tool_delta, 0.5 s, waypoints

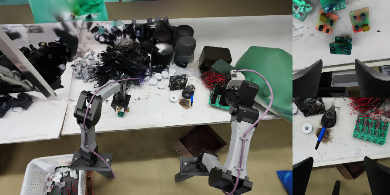R 387 682 436, 2 54 84, 100 1 -3, 87. L -151 942 487, -4 100 1, 98 4 -18, 56. Camera 1003, 2 85 53, 100 -2 0

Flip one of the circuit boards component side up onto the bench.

L499503532498500501501
